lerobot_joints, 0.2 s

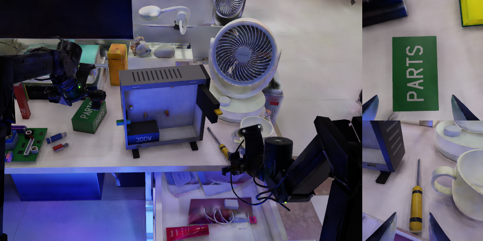R joints 11 107 36 47 -16 -6, 422 -168 49, 79 44 -43, 49 -87 -1, 34. L joints -1 121 97 -37 1 5, 520 289 87, 48 -5 -88, -10 -100 0, 82. Camera -246 -40 699, 77 4 -64, 9 -99 5
{"right_j1.pos": 10.7, "right_j2.pos": 107.2, "right_j3.pos": 35.6, "right_j4.pos": 47.4, "right_j5.pos": -15.8, "right_j6.pos": -6.3, "right_grip.pos": 39, "left_j1.pos": -1.4, "left_j2.pos": 120.8, "left_j3.pos": 97.5, "left_j4.pos": -36.6, "left_j5.pos": 0.9, "left_j6.pos": 4.9, "left_grip.pos": 93}

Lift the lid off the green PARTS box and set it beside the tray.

{"right_j1.pos": 10.7, "right_j2.pos": 107.2, "right_j3.pos": 35.6, "right_j4.pos": 47.4, "right_j5.pos": -15.8, "right_j6.pos": -6.3, "right_grip.pos": 39, "left_j1.pos": -1.4, "left_j2.pos": 121.4, "left_j3.pos": 98.0, "left_j4.pos": -36.8, "left_j5.pos": 0.7, "left_j6.pos": 4.6, "left_grip.pos": 95}
